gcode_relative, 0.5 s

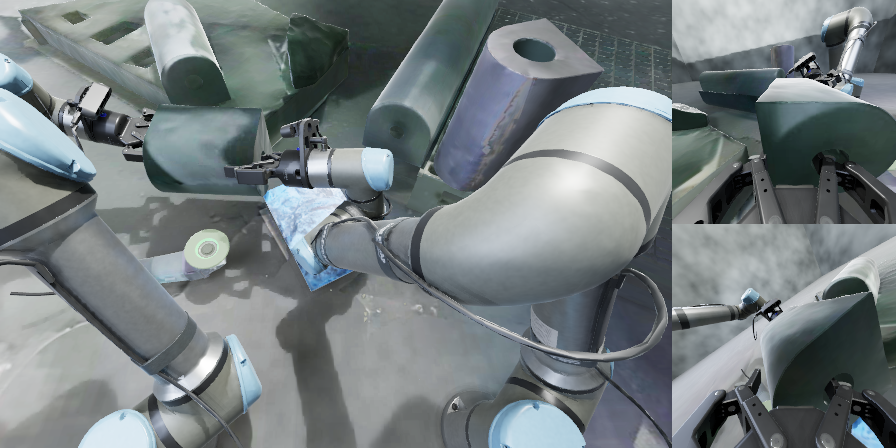R 502 191 238, 26 94 -23, 78 -35 -52, 88. L 596 349 208, -5 -96 -26, -100 6 -3, 62. Camera 72 2 745, 49 -3 -87, -2 -100 2

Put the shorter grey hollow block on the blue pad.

T1 G91 G1 X-6.6 Y-16.7 Z-4.7 A0.6 B-0.5 C-2.7 S87.3
T2 G91 G1 X0.7 Y-20.8 Z-2.0 A0.9 B-0.5 C-2.8 S21.7
